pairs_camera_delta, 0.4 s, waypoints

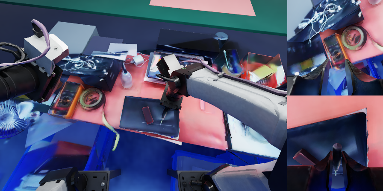R 101 49 553, 4 24 97, 93 34 -12, 17. L -256 -44 367, 15 -36 92, 75 65 13, 30. Camera 558, 0 -47 -88

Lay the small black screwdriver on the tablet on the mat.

R: position x=-5 y=+3 z=+18 rotation rx=-3.3 ry=+2.0 rz=+0.2 grip=-13 | L: position x=+0 y=+0 z=+0 rotation rx=-0.1 ry=+0.1 rz=+0.0 grip=-1
